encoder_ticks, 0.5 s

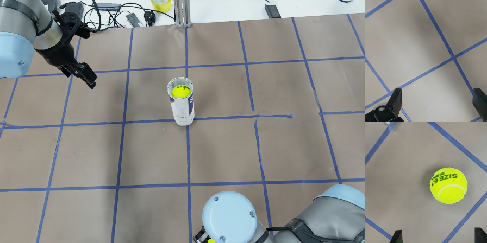R joints 125 -103 137 -124 -91 175, 196 -75 119, 0 0 -100, -65 76 0, 87. L joints -84 -103 -92 -74 90 36, 587 299 233, 0 -1 -100, -49 -87 0, 87. Camera 187 -29 799, 41 5 -91, -2 -100 -6
3469,874,3606,636,1013,4038,87,1092,876,998,1211,3072,2456,87

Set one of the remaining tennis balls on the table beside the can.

3490,811,3713,592,1013,4058,88,1092,876,998,1211,3072,2456,88
